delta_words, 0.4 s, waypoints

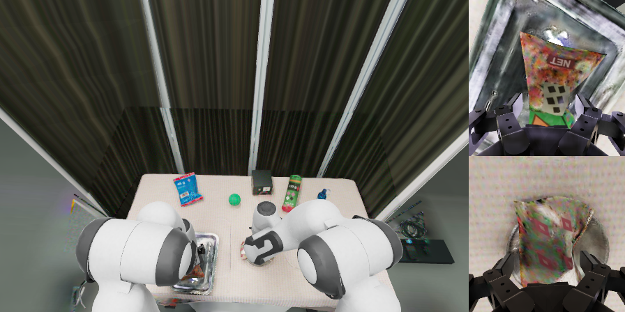R 131 1116 459, 1 100 -1, -5 -1 -100, 85. L -172 1123 396, 0 100 1, -92 0 -39, 68. Camera 1149, 1 74 67, 100 -2 0

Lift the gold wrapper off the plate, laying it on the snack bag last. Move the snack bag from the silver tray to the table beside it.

R right 0 tipaway 0 close 3 L left 1 down 1 away 1 tipaway 0 close 3
